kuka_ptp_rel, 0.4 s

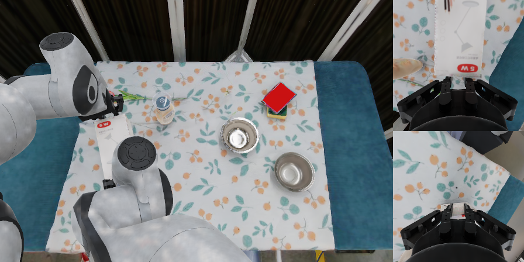R joints 59 16 -7 -132 35 157 135, 340 206 98, -2 29 -96, -38 88 28, 30. L joints 4 18 2 -123 -4 137 120, 551 298 102, -7 -5 -100, -41 91 -1, 30. Camera 224 -1 843, 37 2 -93, 7 -100 1

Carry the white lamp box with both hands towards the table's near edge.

R: PTP_REL {A1 -1.24, A2 -0.63, A3 0.49, A4 -0.80, A5 1.49, A6 -0.47, A7 -3.48}
R: GRIP(29.8)
L: PTP_REL {A1 -0.23, A2 -0.69, A3 -0.02, A4 -1.30, A5 -0.39, A6 1.10, A7 -1.54}
